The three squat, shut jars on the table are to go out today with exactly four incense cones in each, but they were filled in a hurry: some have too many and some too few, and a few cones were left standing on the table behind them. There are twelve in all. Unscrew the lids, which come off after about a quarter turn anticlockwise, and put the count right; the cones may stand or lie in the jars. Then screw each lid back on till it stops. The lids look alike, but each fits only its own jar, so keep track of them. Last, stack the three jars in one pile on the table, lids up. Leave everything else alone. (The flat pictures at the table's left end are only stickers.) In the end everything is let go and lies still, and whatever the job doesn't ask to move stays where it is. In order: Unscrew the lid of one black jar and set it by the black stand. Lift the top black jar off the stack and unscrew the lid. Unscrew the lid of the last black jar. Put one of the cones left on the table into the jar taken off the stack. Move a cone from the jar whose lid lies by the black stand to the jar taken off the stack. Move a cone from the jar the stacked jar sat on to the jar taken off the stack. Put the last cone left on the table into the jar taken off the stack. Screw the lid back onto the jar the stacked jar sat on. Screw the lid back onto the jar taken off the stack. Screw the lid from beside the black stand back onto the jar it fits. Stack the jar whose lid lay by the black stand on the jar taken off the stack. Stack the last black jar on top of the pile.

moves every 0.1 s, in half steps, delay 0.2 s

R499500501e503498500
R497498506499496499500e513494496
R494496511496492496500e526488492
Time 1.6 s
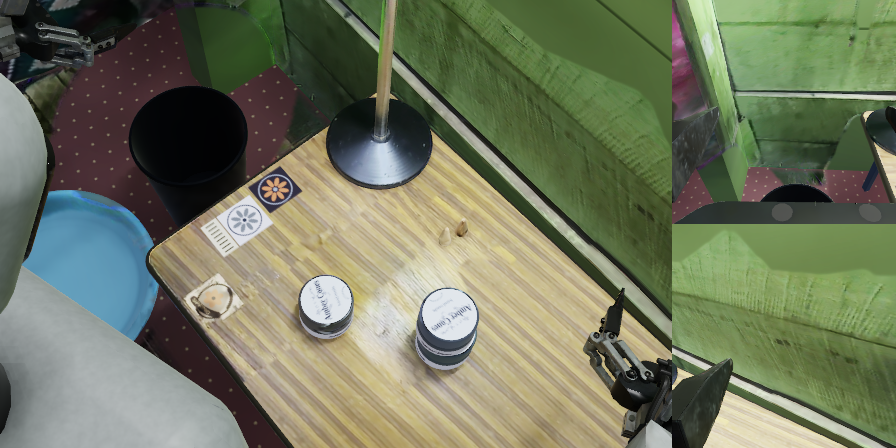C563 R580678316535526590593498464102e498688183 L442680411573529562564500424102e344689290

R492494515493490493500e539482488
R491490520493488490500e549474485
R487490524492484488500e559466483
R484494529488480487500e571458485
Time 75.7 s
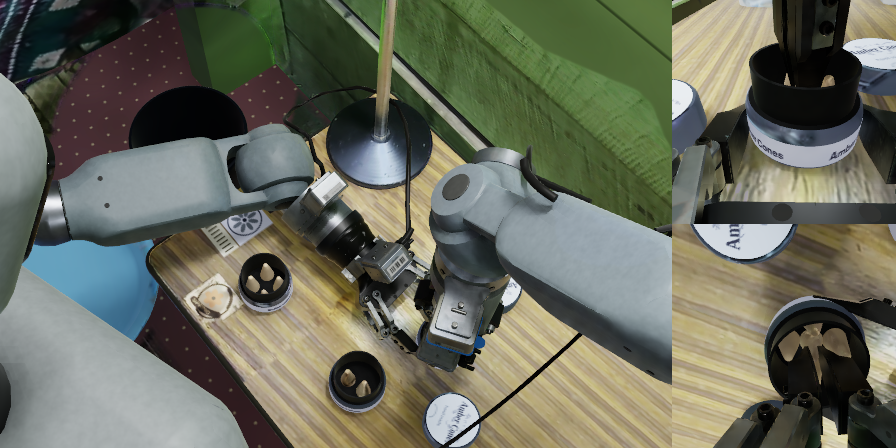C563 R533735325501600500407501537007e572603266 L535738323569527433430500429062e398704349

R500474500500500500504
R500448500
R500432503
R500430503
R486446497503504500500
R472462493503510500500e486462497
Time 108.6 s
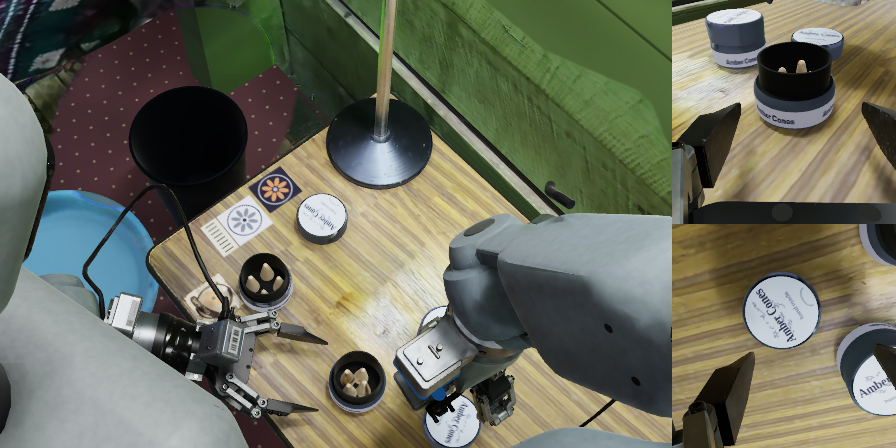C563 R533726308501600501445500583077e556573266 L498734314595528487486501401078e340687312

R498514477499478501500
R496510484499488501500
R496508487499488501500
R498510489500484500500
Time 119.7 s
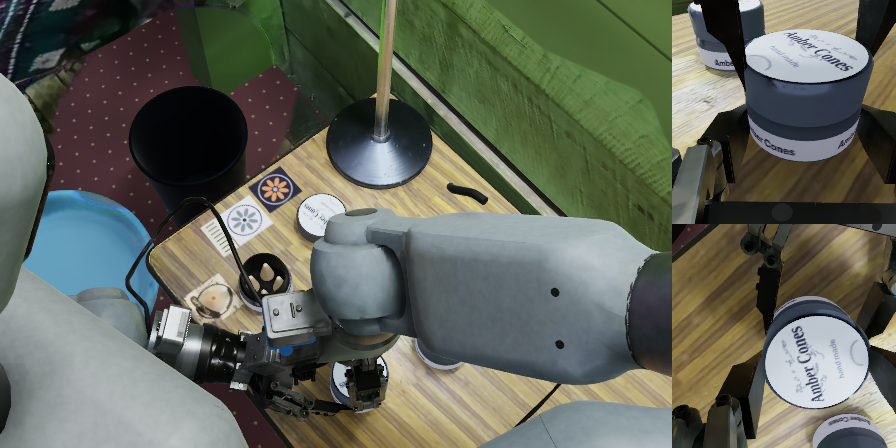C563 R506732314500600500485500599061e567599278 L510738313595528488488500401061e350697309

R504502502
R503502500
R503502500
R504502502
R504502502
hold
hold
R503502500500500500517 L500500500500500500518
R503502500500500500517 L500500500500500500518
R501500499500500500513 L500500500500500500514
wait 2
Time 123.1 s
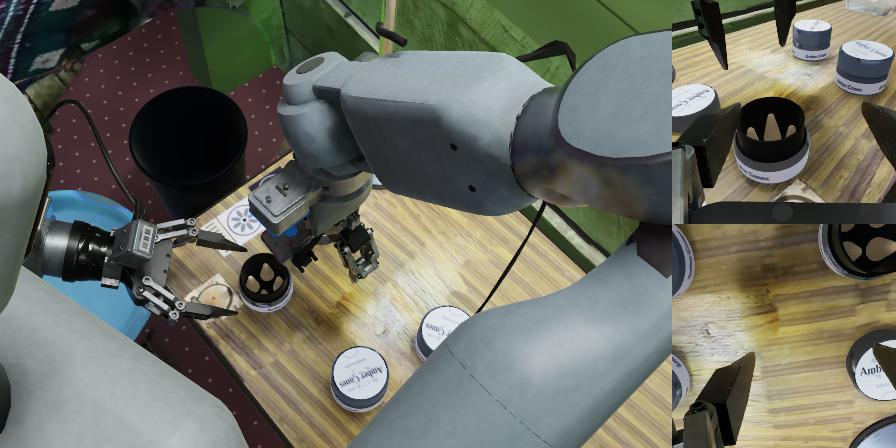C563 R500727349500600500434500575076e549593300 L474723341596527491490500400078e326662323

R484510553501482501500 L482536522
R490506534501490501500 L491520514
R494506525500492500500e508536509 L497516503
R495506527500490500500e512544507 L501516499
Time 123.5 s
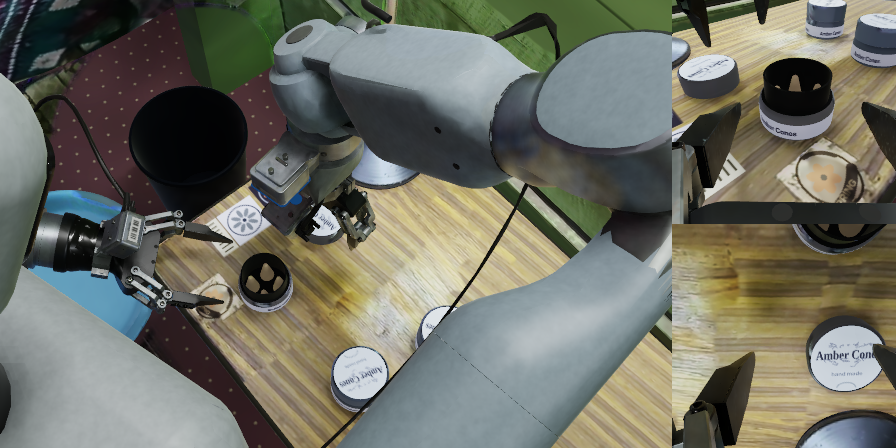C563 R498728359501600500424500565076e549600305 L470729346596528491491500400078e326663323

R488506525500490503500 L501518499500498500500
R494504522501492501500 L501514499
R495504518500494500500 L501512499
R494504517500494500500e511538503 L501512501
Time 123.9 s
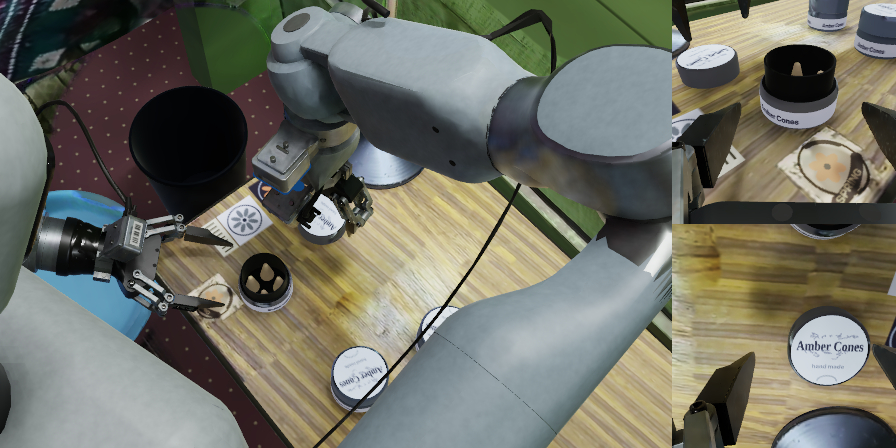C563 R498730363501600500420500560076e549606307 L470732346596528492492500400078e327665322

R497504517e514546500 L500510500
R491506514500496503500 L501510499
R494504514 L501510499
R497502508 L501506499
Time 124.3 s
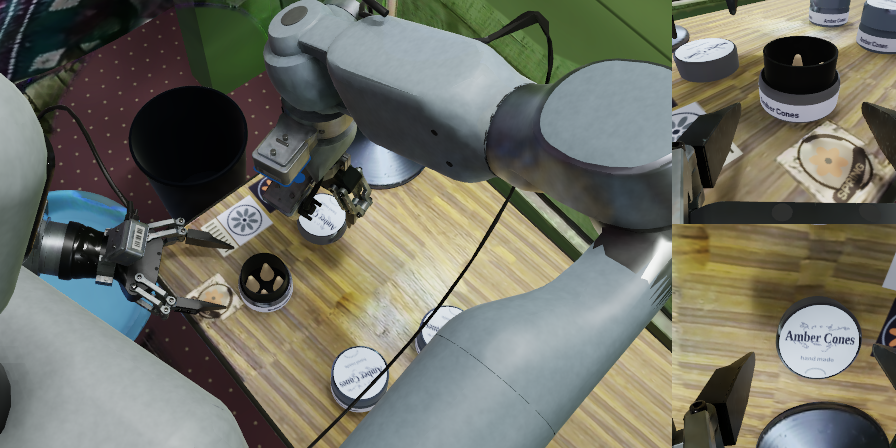C563 R497730366501600500417501556076e550611308 L470734346596528492492500400078e327666321

R498500504e506516497
Re506516497
hold
hold
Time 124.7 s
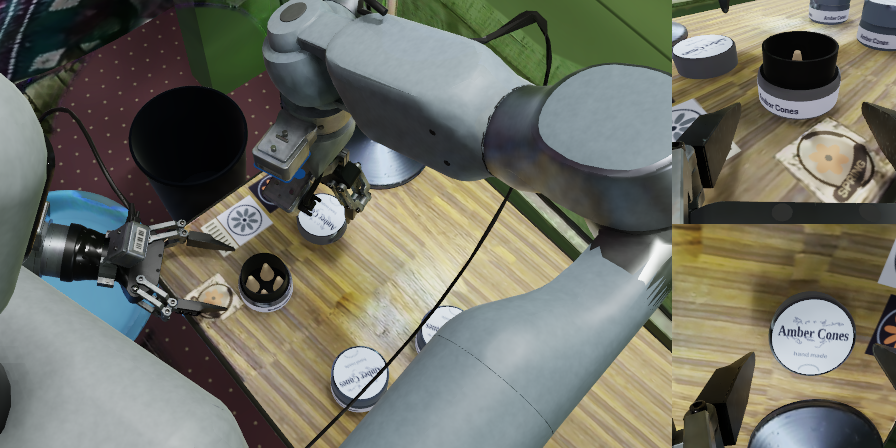C563 R497731367501600500417501555076e550613308 L470735346596528492492500400078e328667321

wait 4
R500524500 L516504499
R500542500 L528508498
R499550496 L533506497
R500538497e507548499 L526506498
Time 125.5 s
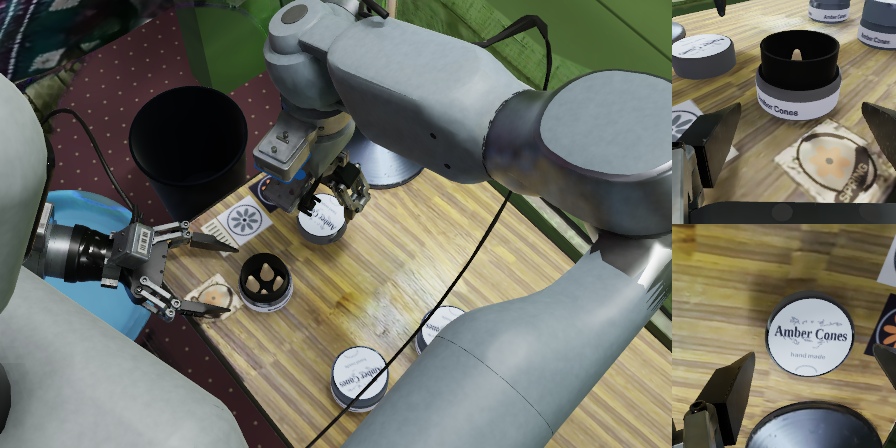C563 R497733368501600501417500555076e551615308 L472736345596528492492500400078e328669320

R501520499e511544495 L523506501
R496508498 L520506501
L518504499
L516504499
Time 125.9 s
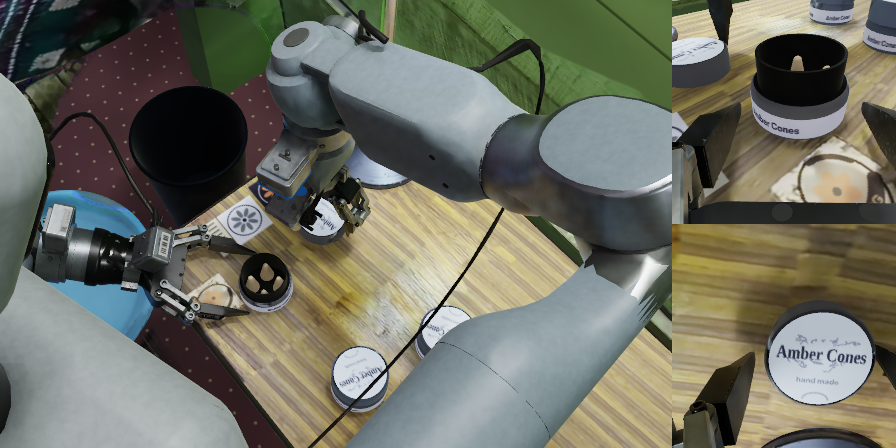C563 R497739367501600500417500555076e552623309 L478737345596528492492500400078e332674320

Re509524492 L514506500
Re510526490 L514506500
R496500498 L514506500
L511502500
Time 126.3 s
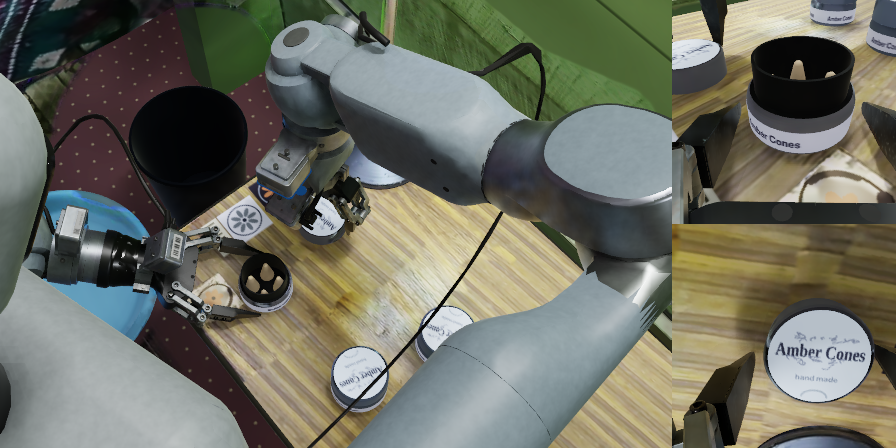C563 R497739367501600500417501555076e552624308 L481738345596528492492500400078e333677319

L504502502
hold
hold
hold
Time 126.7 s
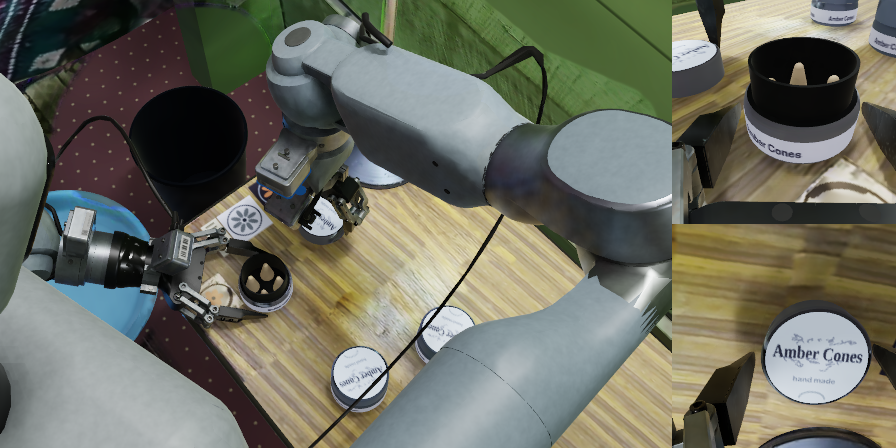C563 R497739367501600500417500555076e553625308 L482738344596528492492500400078e334679319

hold
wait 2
R501500501500498500492 L501500501500500500492
R501500501500498500492 L500500500500500500492
R500500500500500500484 L500500500500500500484
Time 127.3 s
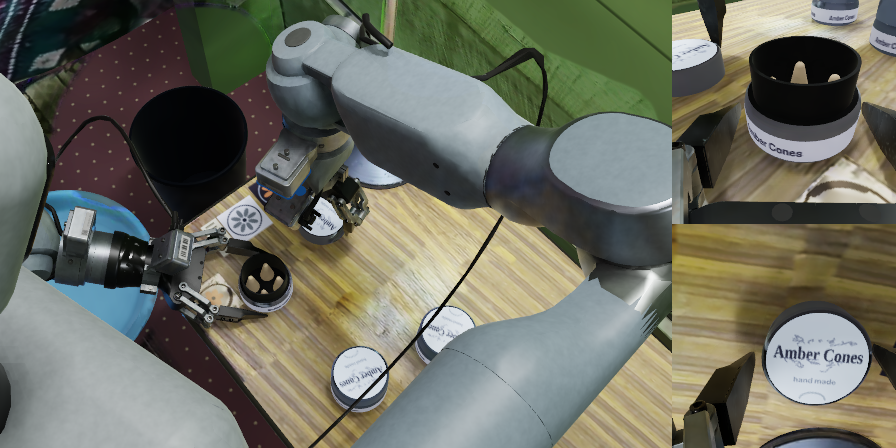C563 R497739367501600500417500555075e553626308 L482738345596528492492500400077e334679319

R500500500500500500484 L500500500500500500484
R500500500500500500484 L500500500500500500484
R500500500500500500484 L500500500500500500484
R500500500500500500492 L500500500500500500492
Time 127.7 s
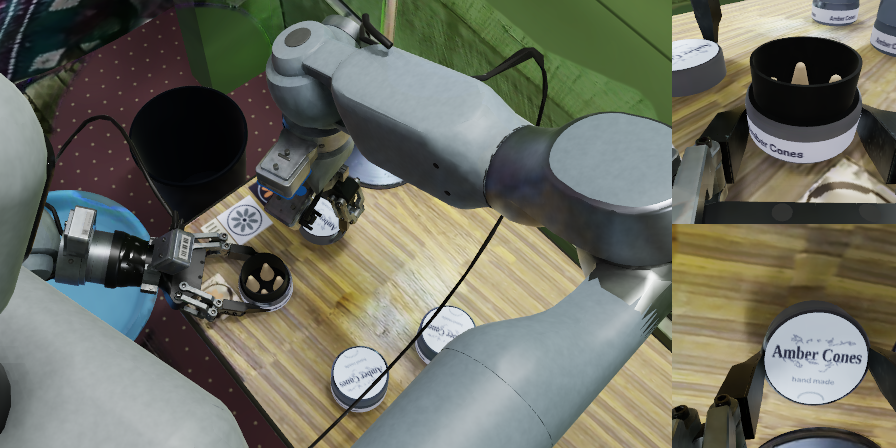C563 R497739367501600500416500555062e553626308 L482738345596528492492500400062e335679319

R500500500500500500492 L500500500500500500492
R500496500500500500492 L500500500500500500492
R500492500
R496474498500484500490
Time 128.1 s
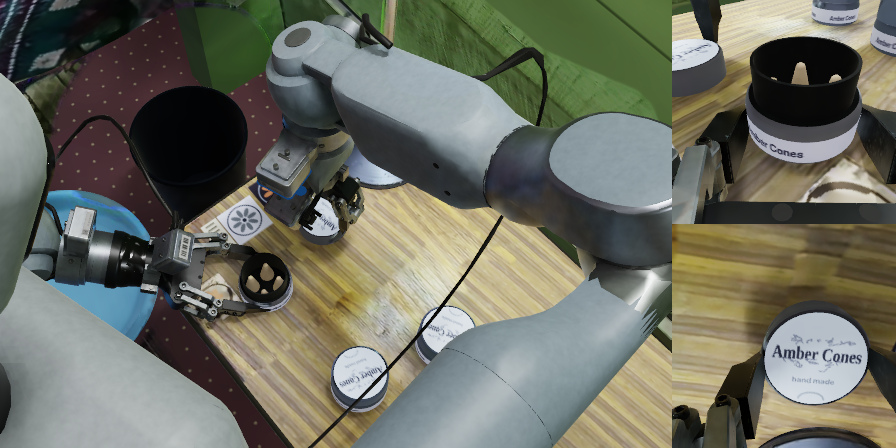C563 R497739367501600500416500555061e553625308 L482738345596528492492500400062e335679319

R493458496500470500490
R490450495500464500490
R488452493500464500490
R481456488501464499490e504480493
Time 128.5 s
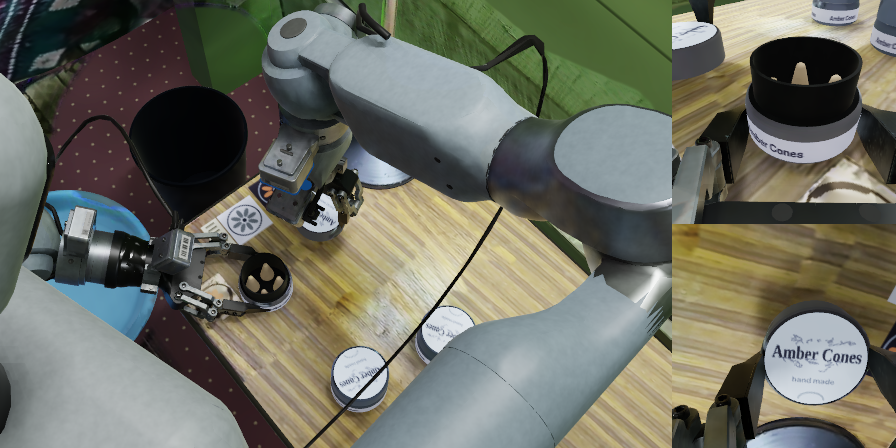C563 R496733366500600500408500540061e553622307 L482738345596528492492500400062e335679319

R476458484501464499490e503482494
R468466478501462501490
R468472475501462501490
R464480471500464500490
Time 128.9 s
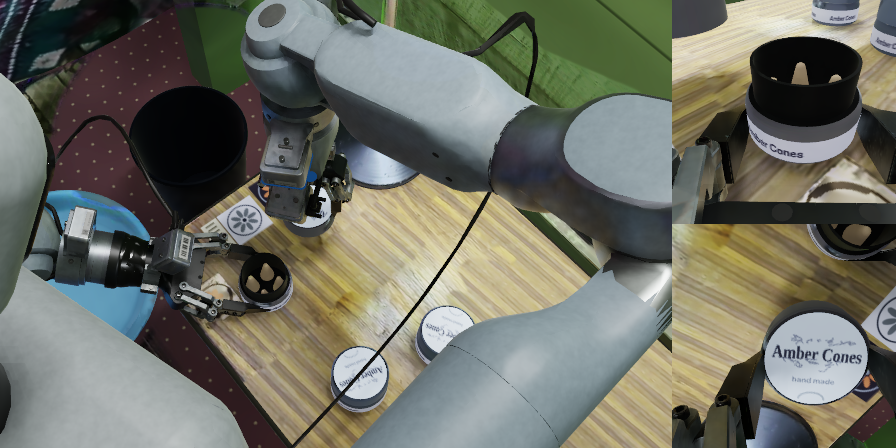C563 R492726363501600500402501518061e553618307 L482738345596528492492500400062e335679319

R461486470500464500490
R472494482500478500490
R475498482500480500490
R475500482500478500490
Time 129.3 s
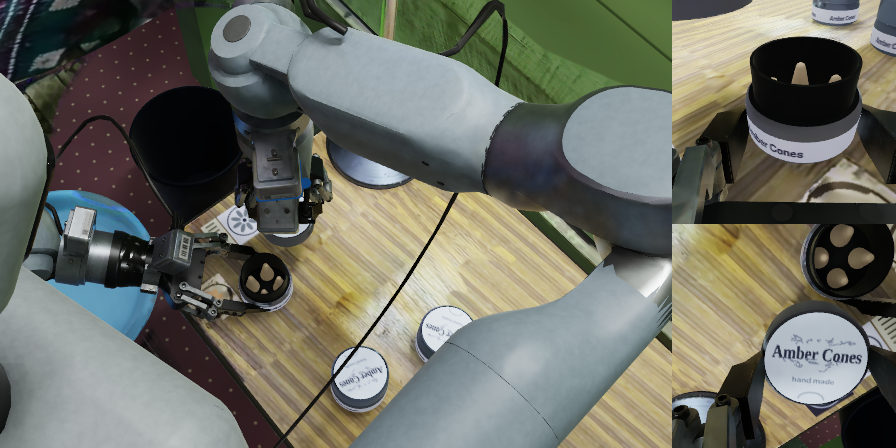C563 R486722358501600500400501494061e553616307 L482738345596528492492500400062e335679319

R472502479499478501490
R483502488499486501490
R486504491501488501490
R486504491501488501490
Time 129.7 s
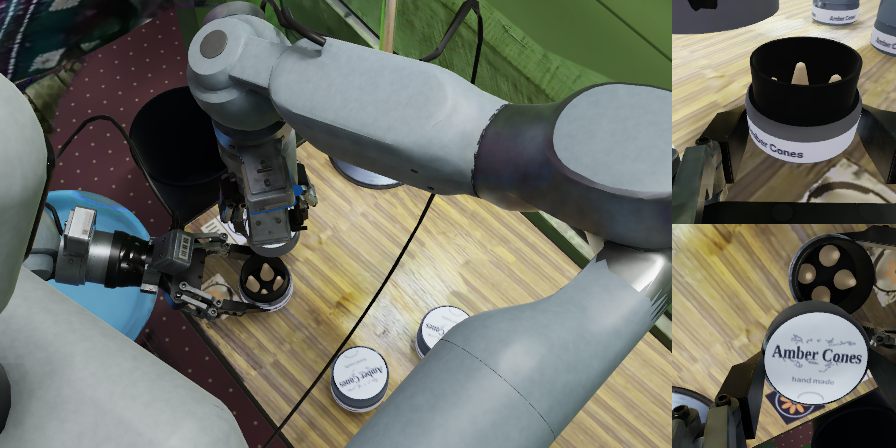C563 R482723355501600500402501480061e552617308 L482738345596528492492500400062e335679319

R483506485499488501490
R485504490500488500490e491492508
R485504490500488500490e490490507
R489504488499488499490
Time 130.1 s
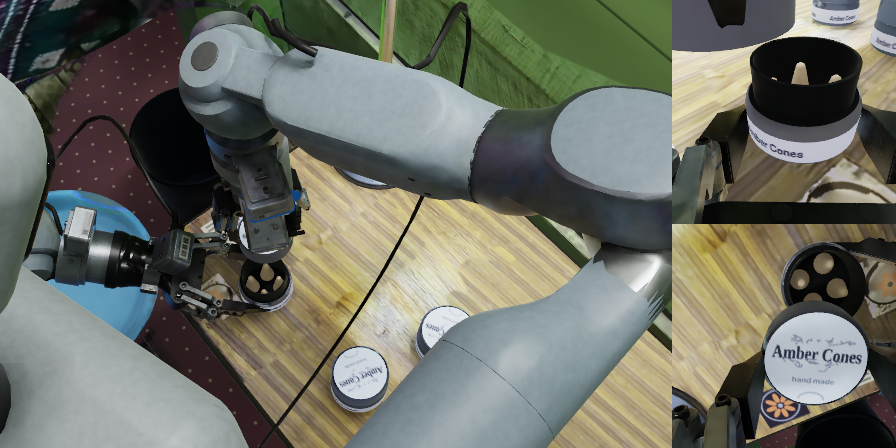C563 R480723354500600501404500473061e551617308 L482738345596528492492500400062e335679319

R495504491500492500490
R499502496
hold
hold
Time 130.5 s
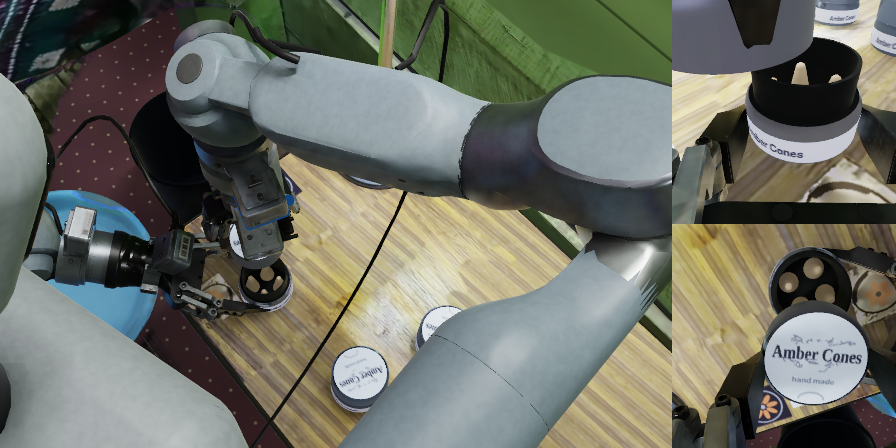C563 R478724352500600501406500467061e550616309 L482738345596528492492500400062e335679319

hold
R504504477499500499504
R508506459
R508504468
R506504480
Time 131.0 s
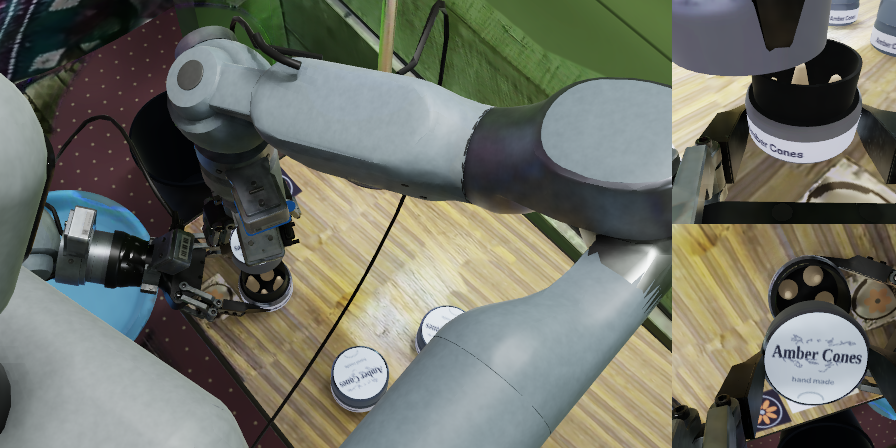C563 R478724350500600500406500467061e551616309 L482738345596528492492500400062e335679319

R508506485
R506512486e502486496
R503514492e497486500
R504516499
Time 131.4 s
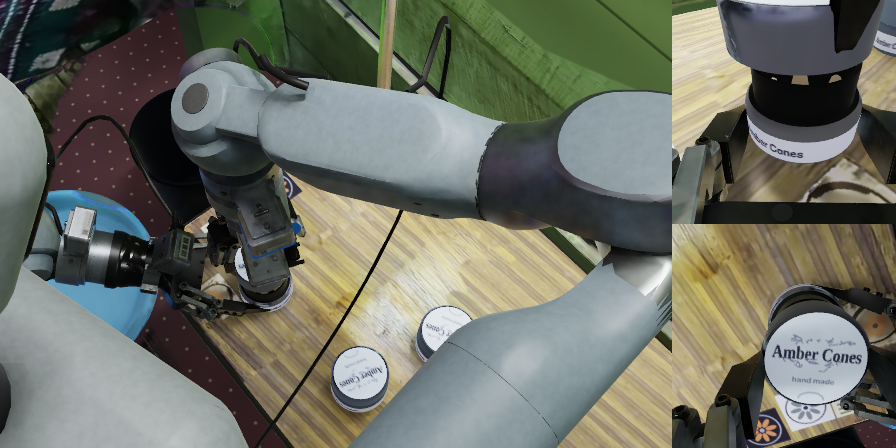C563 R479726345500600500406500467062e552616307 L482738345596528492492500400062e335679319

R503518500
R499516499
R500516500
R500516500
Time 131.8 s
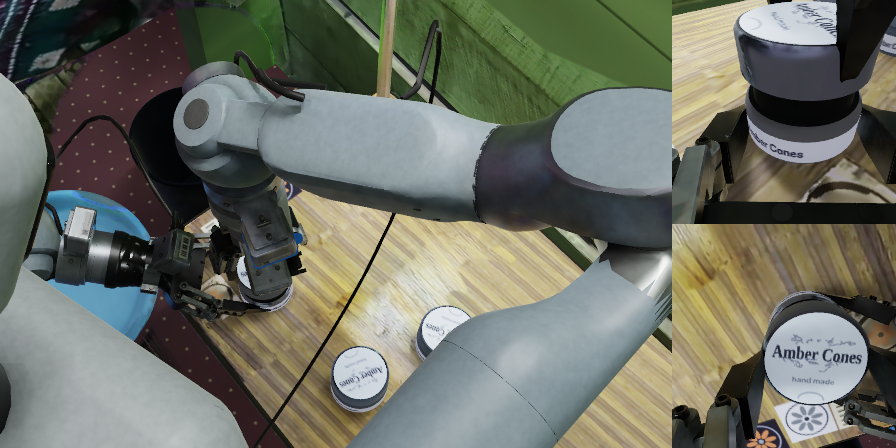C563 R480729344501600501406501466062e552615307 L482738345596528492492500400062e335679319

R500516500e494494505
R500512500e493488504
R501510499
R500506500500510500500
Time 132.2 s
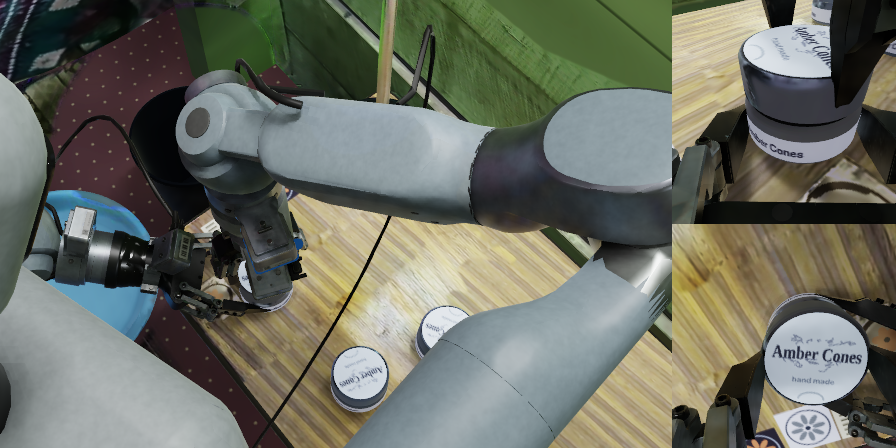C563 R480732344501600500406501467062e551616308 L482738345596528492492500400062e335679319

R500502500500520500500
R501502499500530500500
R501502499500536500500
R500502500500538500500
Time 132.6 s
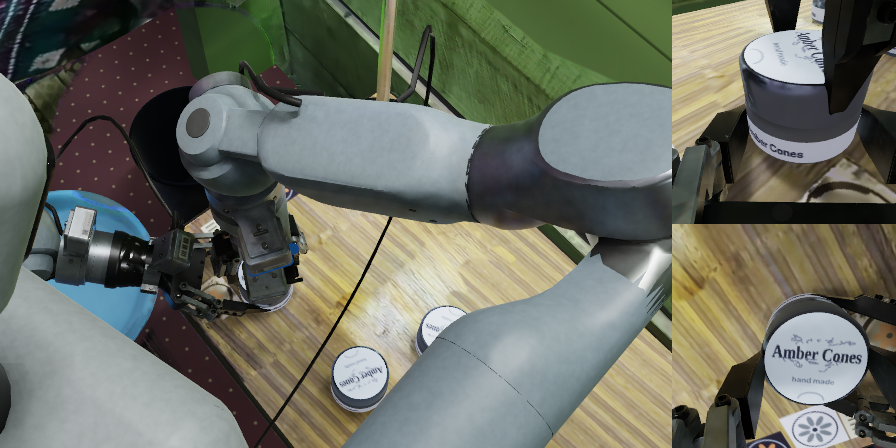C563 R480732344500600501403501476062e551616308 L482738345596528492492500400062e335679319

R500502500500538500500
R501502499500538500500e513530493
R501502499500538500500e516536491
R499504499499538501500
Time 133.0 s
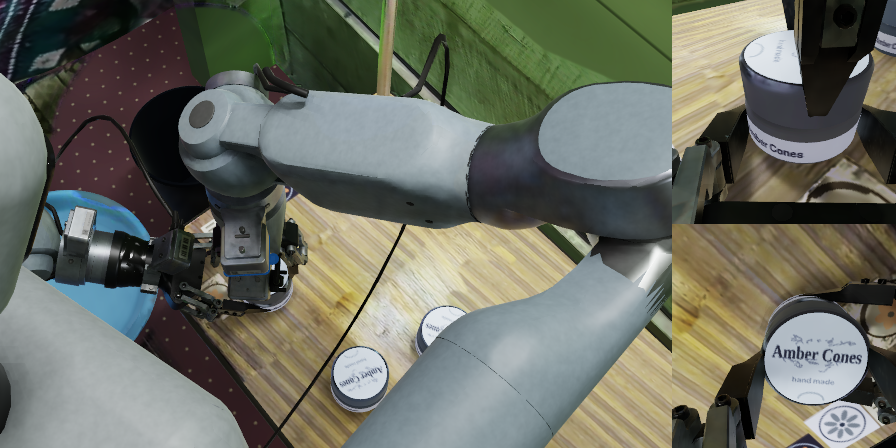C563 R479732344501600501400501503062e551616308 L482738345596528492492500400062e335679319

R500502500500538500500
R500502500500540500500
R501502499500540500500
R501502499500538500500
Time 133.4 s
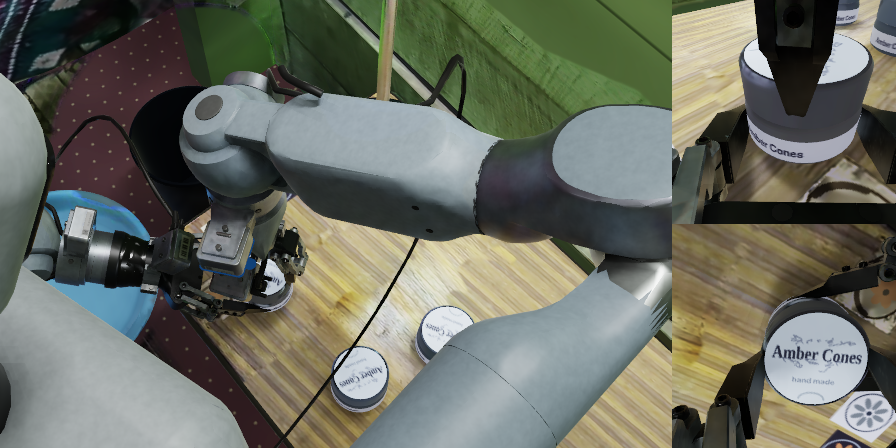C563 R479732345501600501406500533062e553621307 L482738345596528492492500400062e335679319

R501502499500538500500
R500502500499538501500
R500502500499538501500
R501502499499540499500
